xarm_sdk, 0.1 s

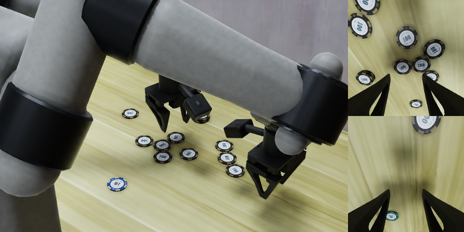R 416 -221 43, 0 1 -100, 100 -9 -1, 54. L 459 42 54, 4 -1 -100, -94 34 -4, 53. Camera -343 -554 768, 66 49 -57, 60 -80 0
right.set_servo_cartesian([416.4, -220.6, 43.1, -179.7, -0.7, 84.6])
right.set_gripper_position(505)
left.set_servo_cartesian([459.2, 41.9, 53.7, -177.8, 0.0, -110.0])
left.set_gripper_position(505)

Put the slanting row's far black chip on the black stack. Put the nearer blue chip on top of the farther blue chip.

right.set_servo_cartesian([434.6, -191.2, 47.3, -180.0, -0.2, 82.5])
left.set_servo_cartesian([423.5, 45.2, 53.9, -178.7, 0.0, -109.9])
left.set_gripper_position(512)
